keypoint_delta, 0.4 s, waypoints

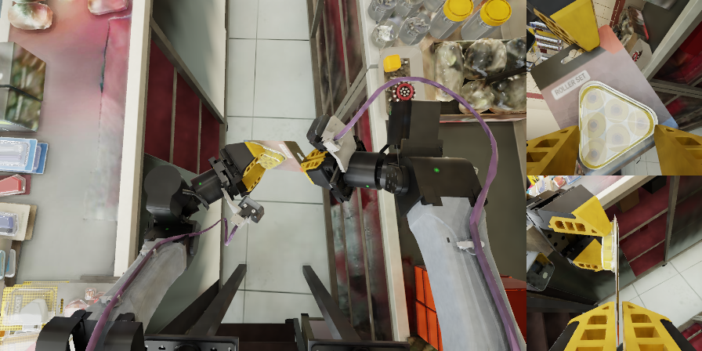R 60 535 88, -77 61 19, 44 29 85, 2. L -29 568 101, 86 16 49, 0 95 -31, 59. Camera 697, -4 99 13, 100 4 0

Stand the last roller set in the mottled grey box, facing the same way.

R500500500502501504498499496 L500500500500524493500476508
